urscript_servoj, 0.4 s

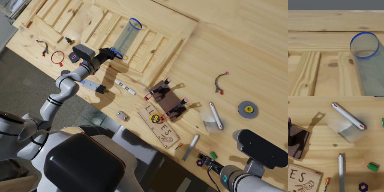R joints 41 41 -88 -112 -67 -113 234, 219 -301 233, 0 0 -100, 0 -100 0, 64. L joints 12 -114 93 101 160 30 -182, 443 336 42, 87 3 -48, 4 -100 0, 8. Camera 228 -95 763, 11 19 -97, 54 -84 -10
servoj([0.7126, 0.7121, -1.5330, -1.9504, -1.1772, -1.9760, 4.0779]) # right
rq_move(0) # right
servoj([0.2008, -1.9853, 1.6157, 1.7676, 2.7897, 0.5290, -3.1851]) # left
rq_move(222) # left

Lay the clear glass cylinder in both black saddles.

servoj([0.1949, -1.9643, 1.6059, 1.8048, 2.7776, 0.5683, -3.1956]) # left
rq_move(255) # left
